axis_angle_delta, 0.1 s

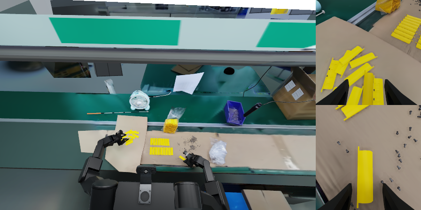R 359 -303 4, 38 44 -82, 80 -59 5, 41. L 519 231 90, 50 -72 -49, -82 -57 0, 49. Camera -127 -50 1264, 67 0 -75, 1 -100 1

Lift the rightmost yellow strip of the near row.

right position: -0.2 0.1 -0.5; rotation: -0.02 0.66 0.75 0.8; gripper: 3.5
left position: 0.0 0.0 0.0; gripper: 5.0
